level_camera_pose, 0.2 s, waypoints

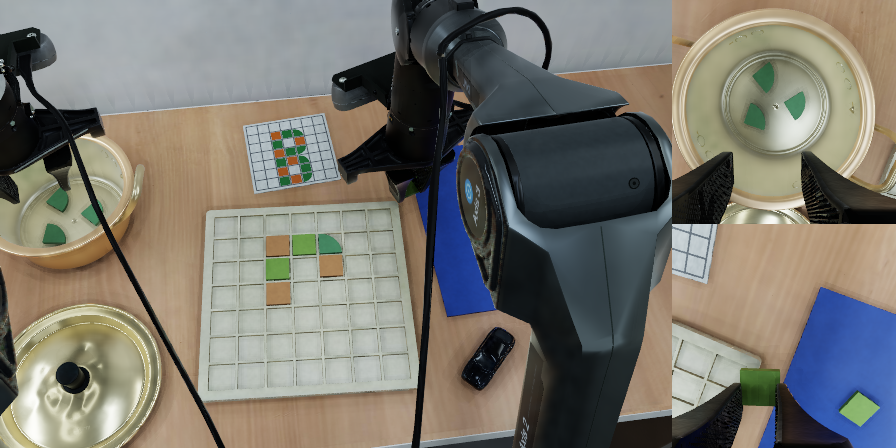R 79 603 415, -1 100 -2, 90 2 44, 24. L -294 538 372, -4 99 10, 94 0 34, 44. Camera 655, 0 86 52, 100 0 0
R520651354499600498590502544024 L426635343496599510594500534044

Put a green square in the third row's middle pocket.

R512651344497600496593504537018 L426635343496599510594500535044
